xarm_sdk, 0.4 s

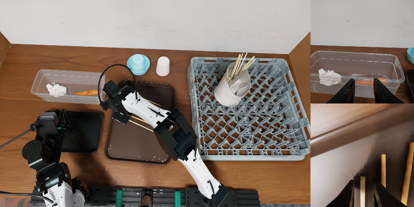R 338 126 20, 6 16 -99, 92 -40 -1, 18. L 271 323 217, 99 6 -9, 6 -100 0, 19. Camera 8 -4 869, 43 -2 -90, 2 -100 3
right.set_servo_cartesian([337.8, 125.7, 20.1, -179.6, -9.6, 66.2])
right.set_gripper_position(164)
left.set_servo_cartesian([271.3, 323.1, 217.2, -179.6, -84.8, 3.2])
left.set_gripper_position(179)

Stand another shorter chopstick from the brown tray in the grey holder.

right.set_servo_cartesian([335.3, 122.4, 10.2, -179.1, -8.2, 66.4])
right.set_gripper_position(142)
left.set_servo_cartesian([271.3, 323.0, 216.9, -179.5, -84.8, 3.1])
left.set_gripper_position(181)
